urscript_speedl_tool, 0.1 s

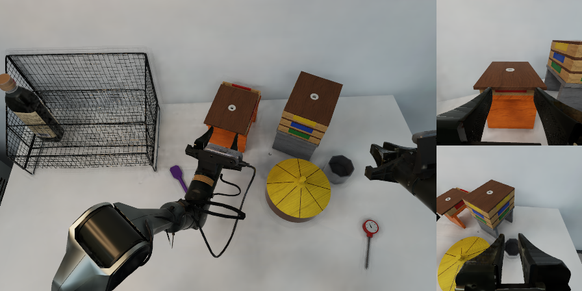R 337 544 307, -14 53 84, 99 0 17, 21. L 12 659 412, 33 6 94, 94 1 -33, 59. Camera 792, 0 87 50, 100 0 0

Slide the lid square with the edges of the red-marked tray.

speedl(in_tool([0.000, 0.000, 0.000, 0.00, 0.00, 0.00]), a=5) # right
rq_move(202) # right
speedl(in_tool([0.003, 0.004, 0.026, 0.00, 0.00, 0.00]), a=5) # left
rq_move(102) # left
